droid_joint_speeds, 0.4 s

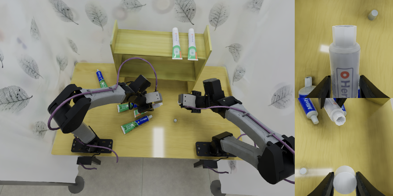R joints 23 57 31 -26 -30 -65, 206 -133 151, 30 67 -68, 92 -2 39, 24. L joints -46 90 49 -22 19 26, 202 21 94, 6 -53 -85, -98 -21 6, 32. Camera -177 41 924, 46 0 -89, 3 -100 1

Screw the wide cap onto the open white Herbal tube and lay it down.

[-0.02, 0.35, 0.16, 0.13, -0.53, -0.92, 0.79, 0.19, 0.11, 0.12, -0.01, 0.37, 0.74, 0.86]
